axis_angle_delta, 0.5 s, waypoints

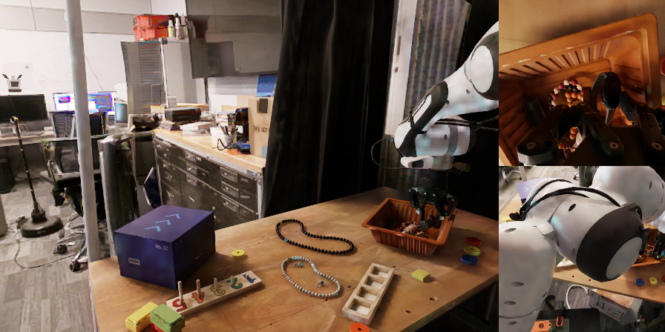R 422 -542 44, -3 -1 -100, -99 11 3, 40. Camera 128 478 466, 70 -67 -25, -69 -72 -3

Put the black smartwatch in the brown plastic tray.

position: 0.6 -0.3 -0.3; rotation: 0.31 -0.81 0.50 1.7; gripper: 5.6
